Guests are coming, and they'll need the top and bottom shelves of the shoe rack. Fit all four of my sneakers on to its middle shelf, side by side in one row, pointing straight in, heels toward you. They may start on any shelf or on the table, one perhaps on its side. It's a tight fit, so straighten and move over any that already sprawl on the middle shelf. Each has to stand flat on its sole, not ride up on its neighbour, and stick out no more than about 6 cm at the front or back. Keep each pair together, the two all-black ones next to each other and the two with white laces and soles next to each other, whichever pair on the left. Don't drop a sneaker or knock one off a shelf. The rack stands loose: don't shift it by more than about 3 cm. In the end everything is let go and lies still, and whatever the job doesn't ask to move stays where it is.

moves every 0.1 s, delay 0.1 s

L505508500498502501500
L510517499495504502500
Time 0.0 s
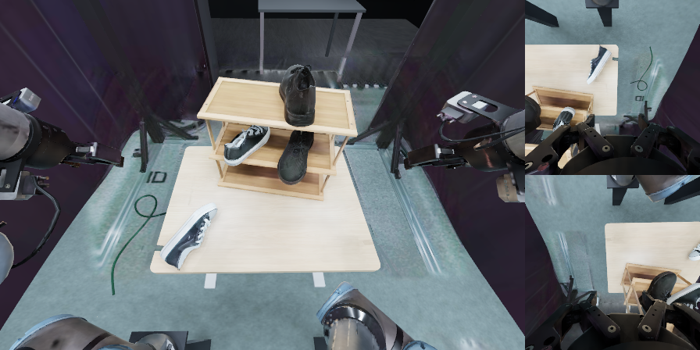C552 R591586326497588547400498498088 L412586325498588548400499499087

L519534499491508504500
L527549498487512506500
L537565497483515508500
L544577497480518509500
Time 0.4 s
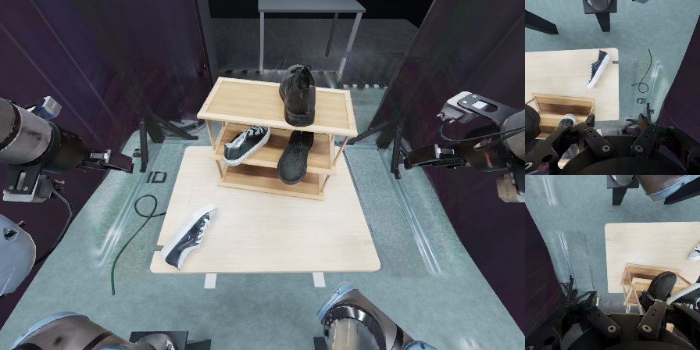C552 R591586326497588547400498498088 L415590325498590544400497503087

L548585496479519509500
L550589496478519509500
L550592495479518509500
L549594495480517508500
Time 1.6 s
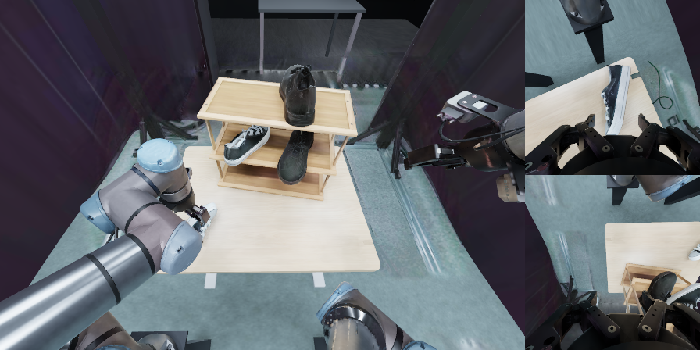C552 R591586326497588547400498498088 L443652324492600505409490541087

L501515500
L501507500
L501503500
hold
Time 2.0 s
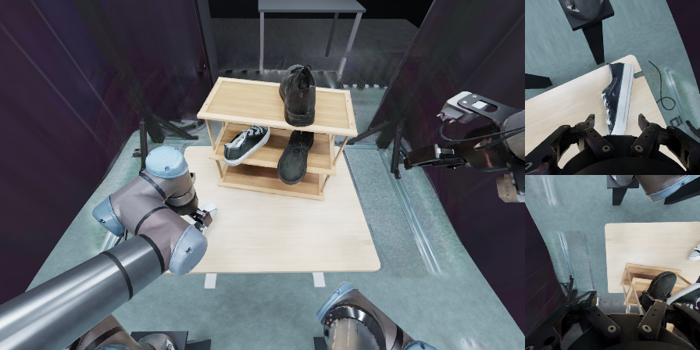C552 R591586326497588547400498498088 L443658324491600504409491541087

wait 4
L498509500
L496519500
L495528500
L494535501
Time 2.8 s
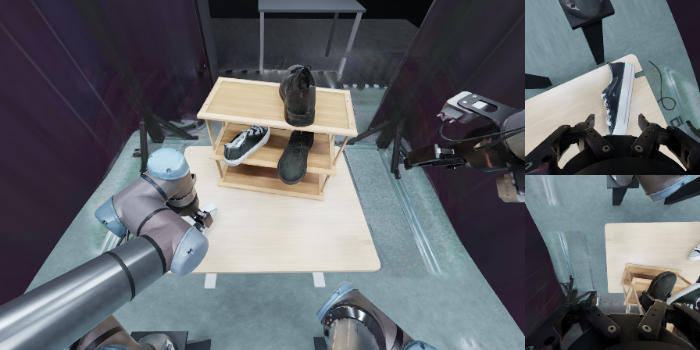C552 R591586326497588547400498498088 L444659324491600504410490542087

L495532501
L496527501
L497522500
L498518500
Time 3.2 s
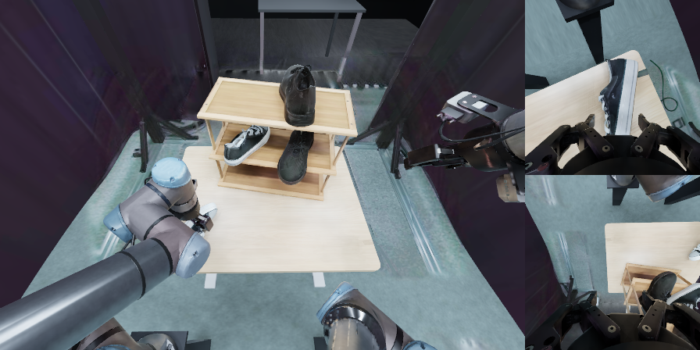C552 R591586326497588547400498498088 L442668324491600504410490542087

L498515500
L498514501
L498513501
L499513501
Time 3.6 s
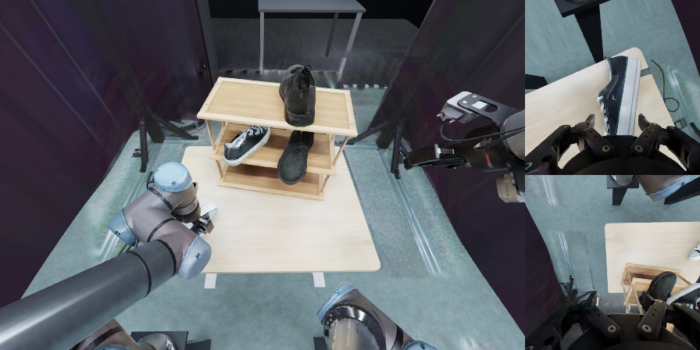C552 R591586326497588547400498498088 L442672324491600504410490542087

L499513501
L499513501
L498513500
L498512500
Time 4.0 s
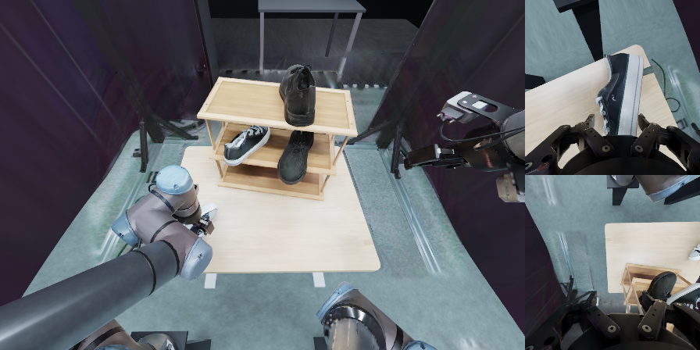C552 R591586326497588547400498498088 L442675324491600504410490542087

L498512500
L498512501
L499510501
L499507501
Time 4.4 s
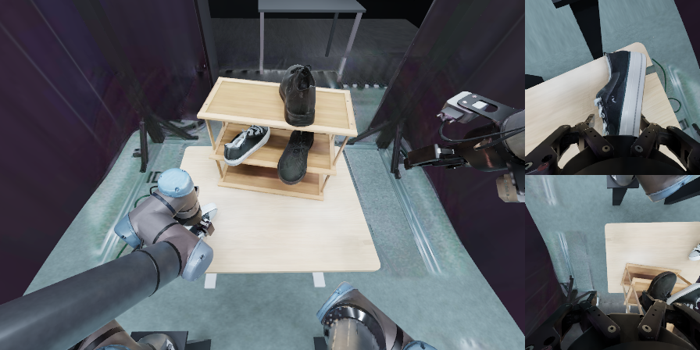C552 R591586326497588547400498498088 L441677324491600504410490542087

L499504500
hold
hold
hold
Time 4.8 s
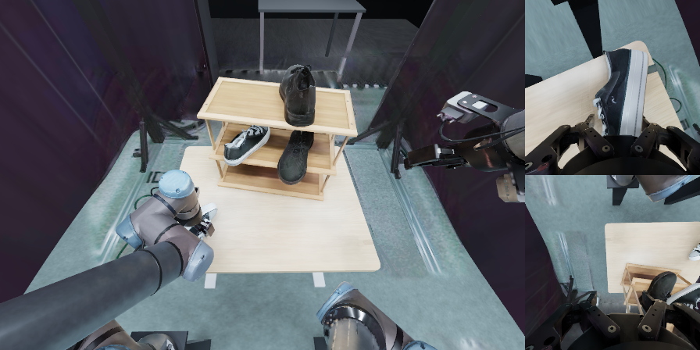C552 R591586326497588547400498498088 L441679324491600504410490542087

hold
hold
L500499500500500500460
L501499500500500500460
L501499500500500500460
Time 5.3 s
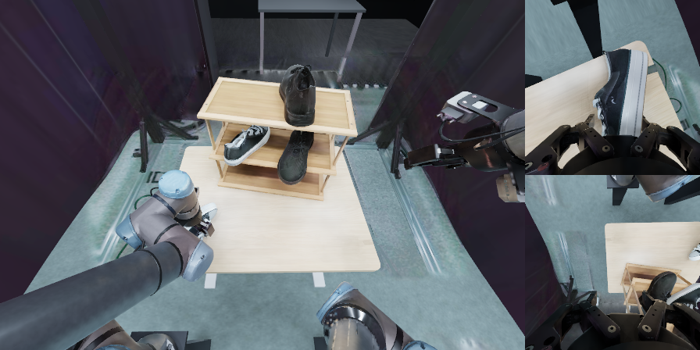C552 R591586326497588547400498498088 L441679324491600504410490542087

L501498500
L501497500501500499460
L501495499501500500460
L501493500501500499460
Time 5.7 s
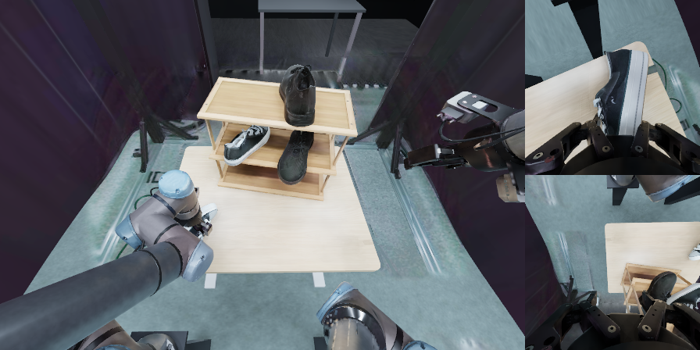C552 R591586326497588547400498498088 L441679324491600504410491542065

L501492500500500500460
L500487500
L501482500
L501477501
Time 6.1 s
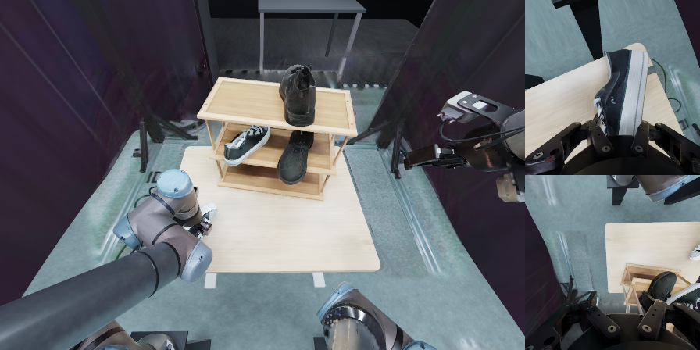C552 R591586326497588547400498498088 L441677324491600504410491541065

L501473501
L501473501
L501475501
L501481500
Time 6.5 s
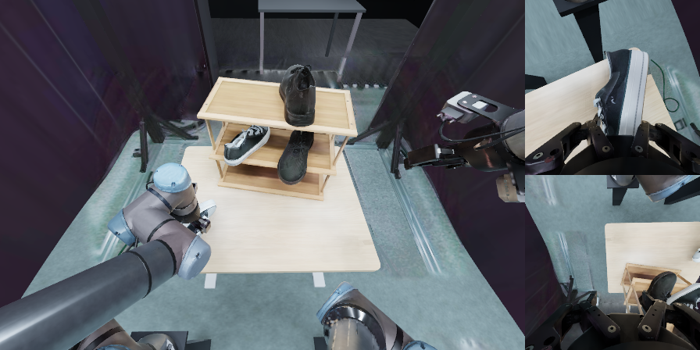C552 R591586326497588547400498498088 L441671324491600504410491542065

L501488500
L501493500
L501496501
L501498501
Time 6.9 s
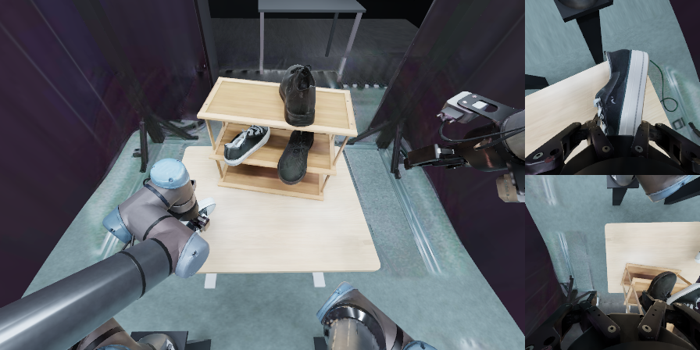C552 R591586326497588547400498498088 L441668324491600504410490542065

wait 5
L501491501497500497490
L503483502493500494490
L505477504486499487490
L508473506479499480490
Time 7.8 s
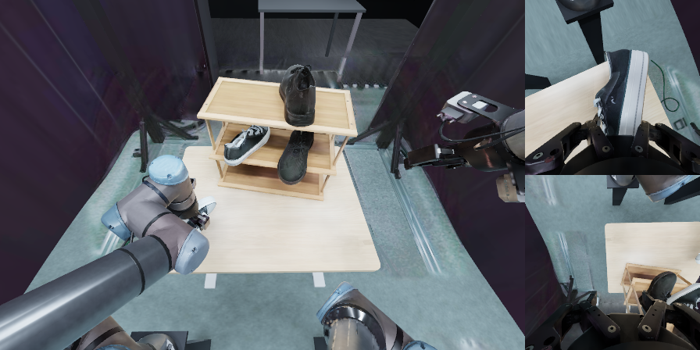C552 R591586326497588547400498498088 L442665324494600502409493542065

L511477508474498473490
L514480511470498467490
L515486513469497461490
L516491515469496458490
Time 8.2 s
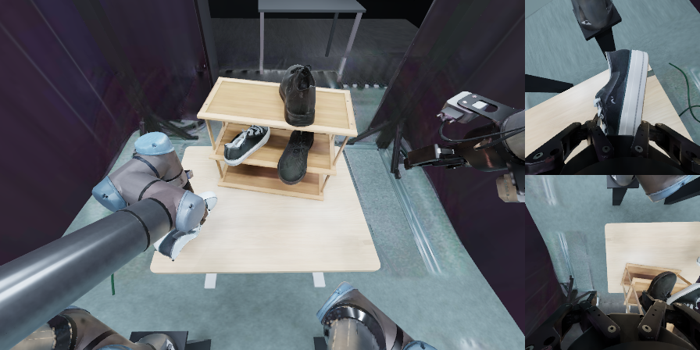C552 R591586326497588547400498498088 L444660325510598485410515540065

L516497516471494455490
L516503517473491454490
L515510516477489456490
L514517515480488459490
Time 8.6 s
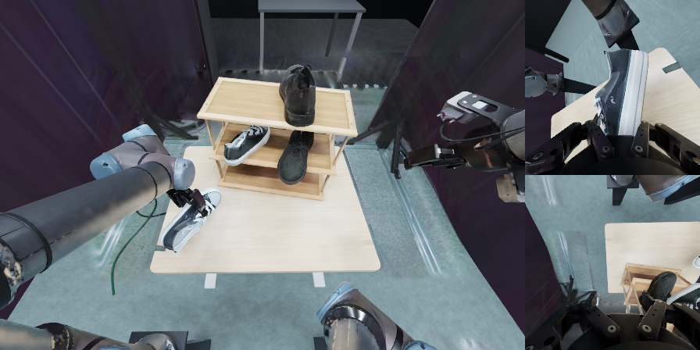C552 R591586326497588547400498498088 L448659328543582463421554529065

L510525513485489467490
L508532510488490474490
L504533507493493483490
L502532504495496490490
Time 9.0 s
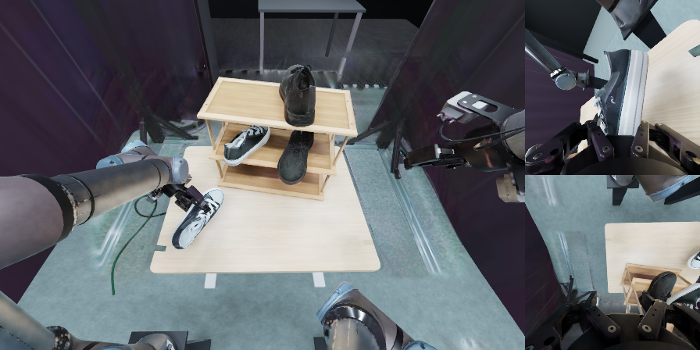C552 R591586326497588547400498498088 L452664332571556457443581511065

L501527502498498495490
L500523500
L500519499
L500517499
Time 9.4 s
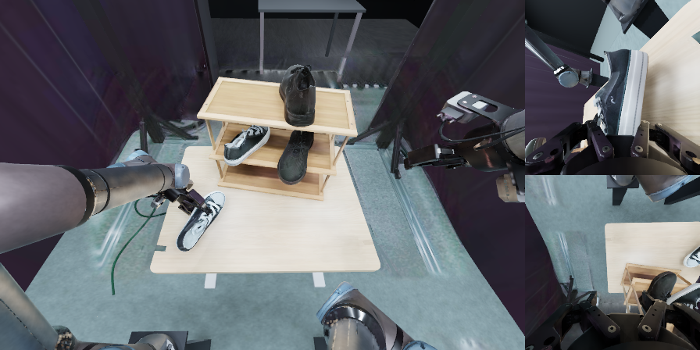C552 R591586326497588547400498498088 L452671333575550457448585508065

L500512499
L500508499
L500505499
L500503499
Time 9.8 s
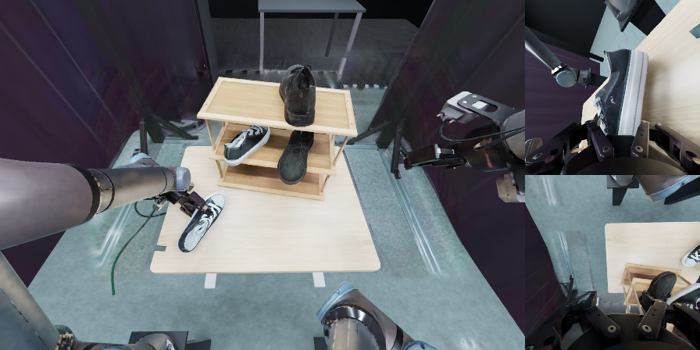C552 R591586326497588547400498498088 L452673333575550457448585508065

L500502499
hold
hold
hold
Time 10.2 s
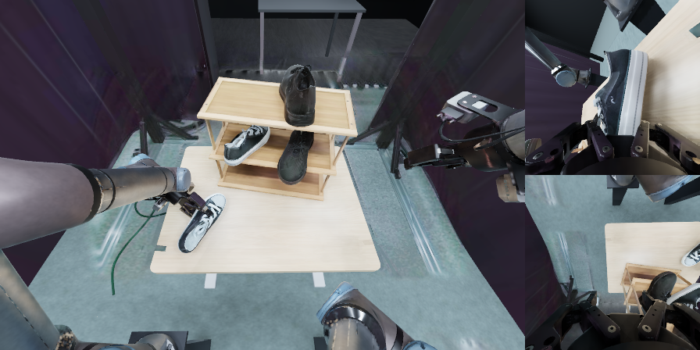C552 R591586326497588547400498498088 L452674333576550457448585507065

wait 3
L500500500500500500514
L500500500500500500510
L500500500500500500510
L500500500500500500510
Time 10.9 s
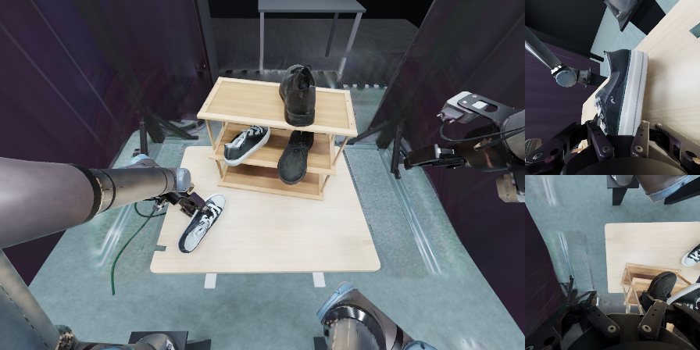C552 R591586326497588547400498498088 L452674333576550457448585507065

L493500504500500500509
L487500507
L480500512
L475500515
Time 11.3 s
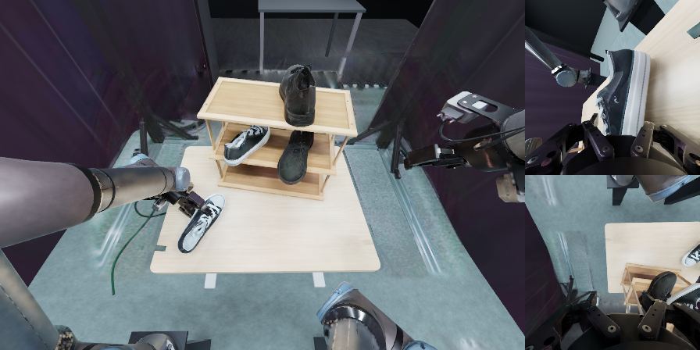C552 R591586326497588547400498498088 L451674333576550458448585507075

L471500517
L468500518
L467497519
L466494519
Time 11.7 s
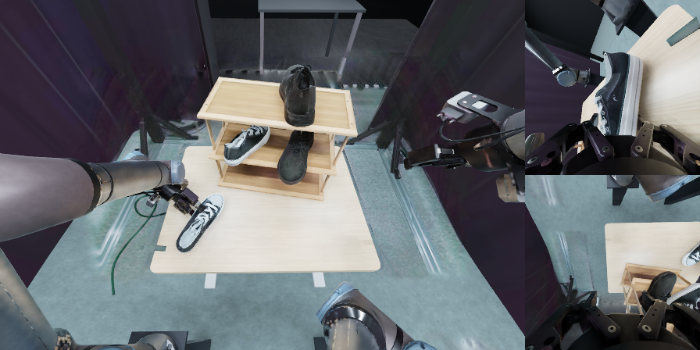C552 R591586326497588547400498498088 L444674337576550458448585507075

L469485518
L471477517
L479480512
L486485508
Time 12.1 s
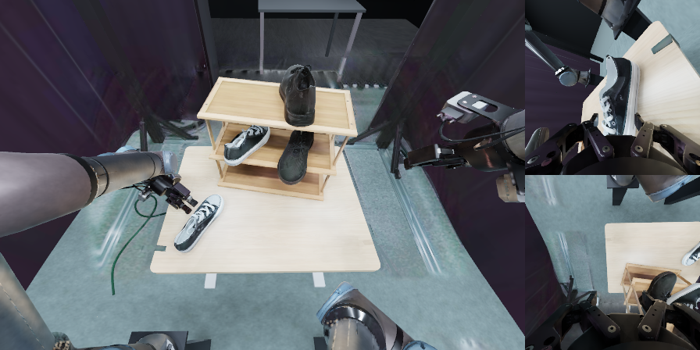C552 R591586326497588547400498498088 L437671341576550458448585507075

L492491504
L496495502
L498497501
L499498501
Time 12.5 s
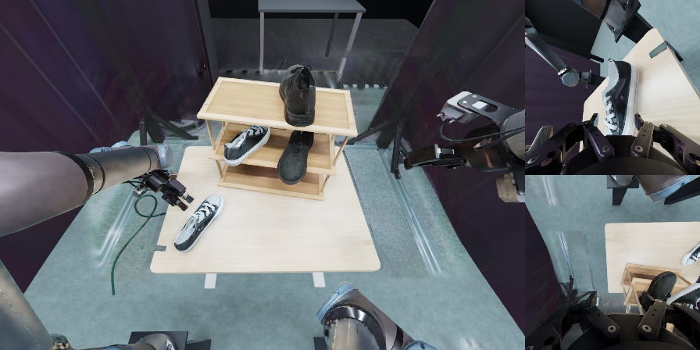C552 R591586326497588547400498498088 L434668343576549457448585507075

hold
hold
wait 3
L504495500505499502508
L508488501510499503508
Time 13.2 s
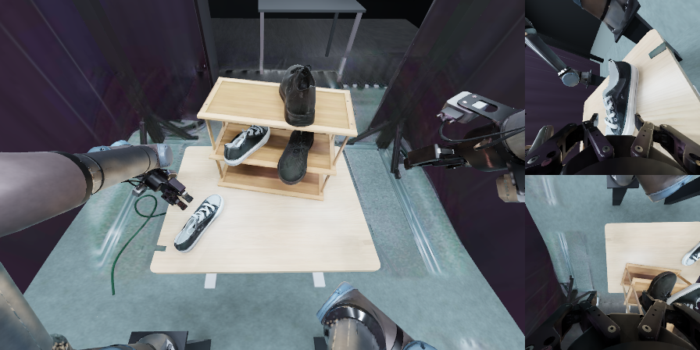C552 R591586326497588547400498498088 L434668343576550458448585507075

L515476502521498506508
L521465503530498508508
L528452504540497511500
L532443505548497514500
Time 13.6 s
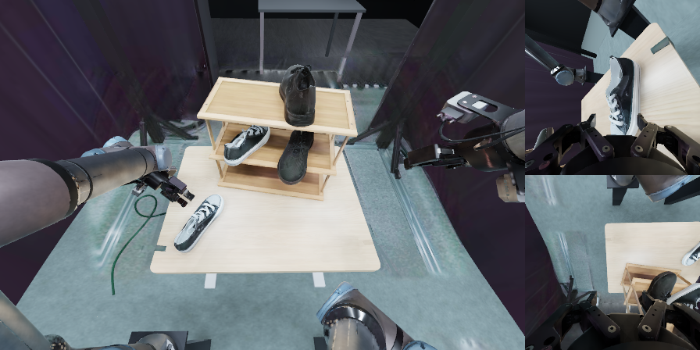C552 R591586326497588547400498498088 L437663344573559467444581519083

L536435506553496516500
L538429508557495517500
L541423510560493517500
L544418512562490516500
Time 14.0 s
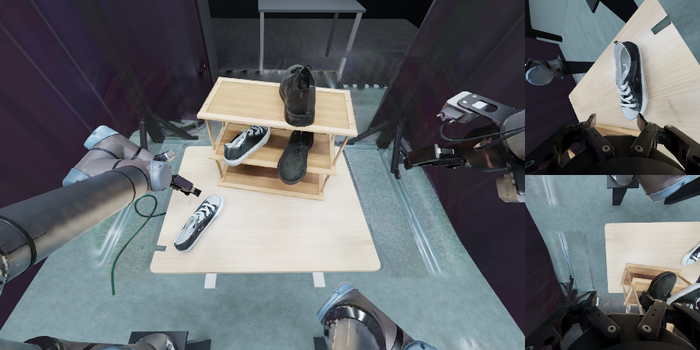C552 R591586326497588547400498498088 L444651345566575492435562544083

L547416516561485513500
L549415520560481509500
L547428525551480504500
L545442529543481500500
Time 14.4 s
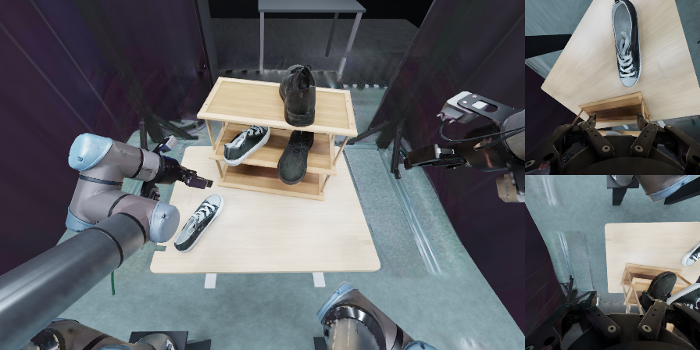C552 R591586326497588547400498498088 L455633349552577537424523560083

L539463530531485497500
L533482531521489497500
L523493523512493497500
L515500516506496498500
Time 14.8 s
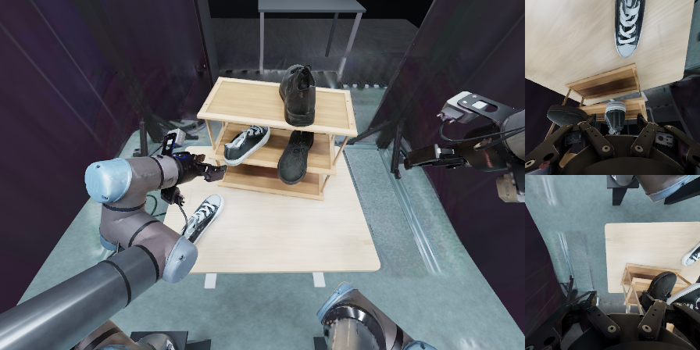C552 R591586326497588547400498498088 L466620357543558569415502552083

L508502509503498499500
L504502504
L502501502
hold
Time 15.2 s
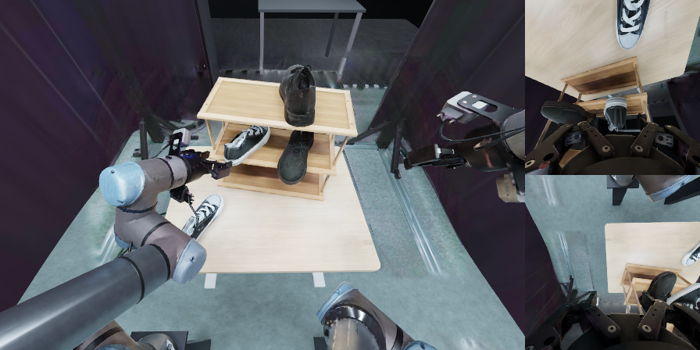C552 R591586326497588547400498498088 L468619360542555572413501550083

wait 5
L504506507
L508511514
L512516523
L515520528
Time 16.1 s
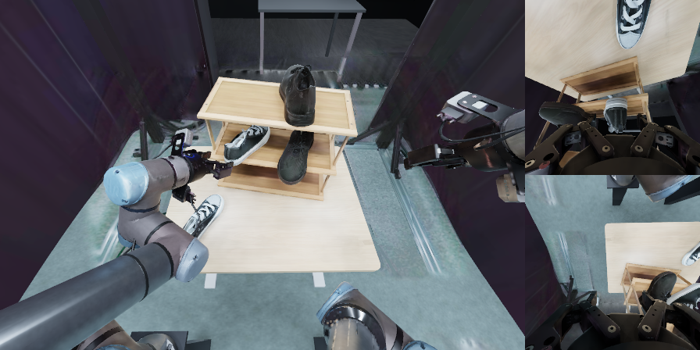C552 R591586326497588547400498498088 L469621362542555572413500550083

L515519527
L514517525
L512515521
L511513519
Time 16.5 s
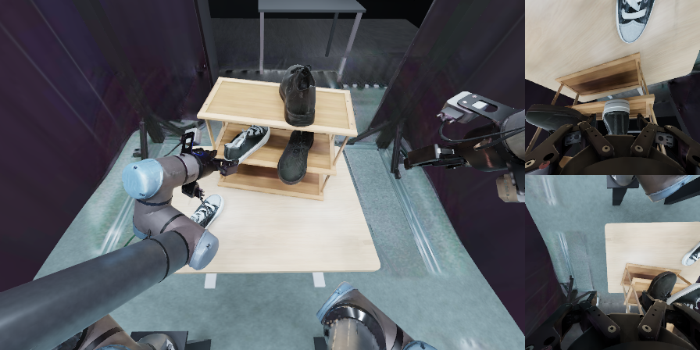C552 R591586326497588547400498498088 L473626368542555572413500550083

L510512517
L510512516
L509511516
L509511516
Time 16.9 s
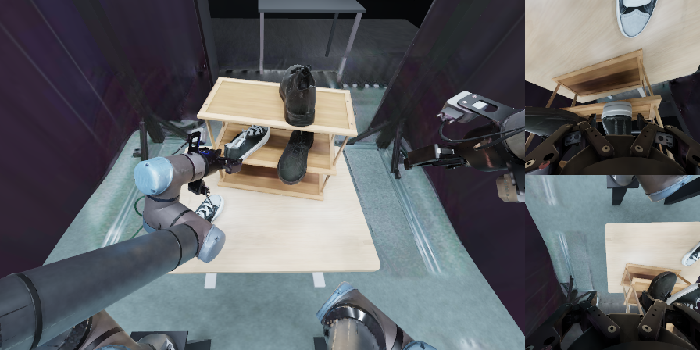C552 R591586326497588547400498498088 L475628372542555572413500550083

L507508512
L505505509
L503503505
L502501503
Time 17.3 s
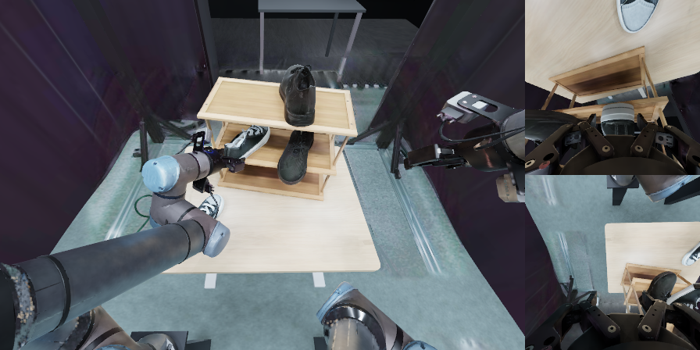C552 R591586326497588547400498498088 L477631375542555572413500550083

hold
hold
hold
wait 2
L500500500500500500460
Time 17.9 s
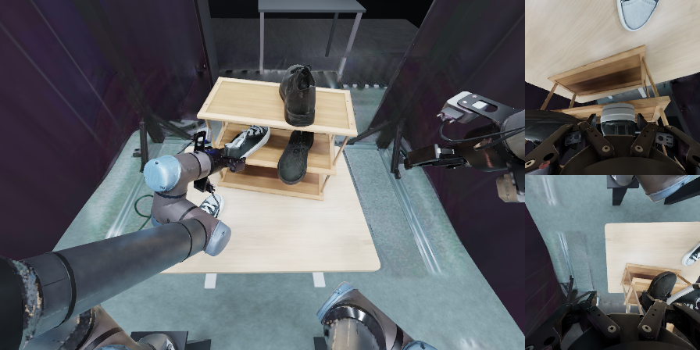C552 R591586326497588547400498498088 L477631376542555572413500550083

L499500500500500500460
L499500500500500500460
hold
L500500500500500500460
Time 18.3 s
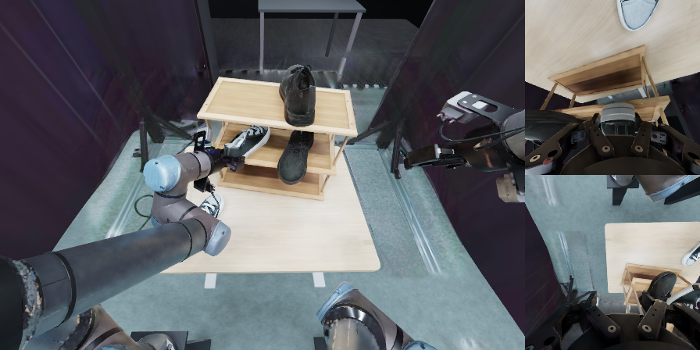C552 R591586326497588547400498498088 L477631376542555572413500550068

L500500500500500500460
L500500500500500500460
L500500500500500500460
hold
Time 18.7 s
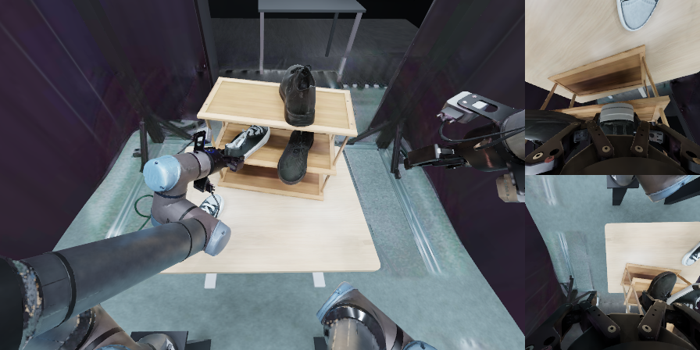C552 R591586326497588547400498498088 L477631376542555572413500550066

hold
L500496499
L499493499500499500490
L498493499500497500490
L496493499500495500490
L495495500501494500490
L493497500501493500490
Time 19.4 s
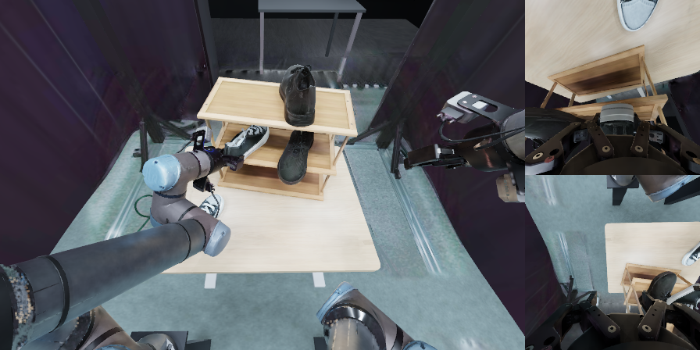C552 R591586326497588547400498498088 L477630376541555573413500549066

L492498500500493500490
L492499501500493500490
L491499501500492500490
L490500501500491500490
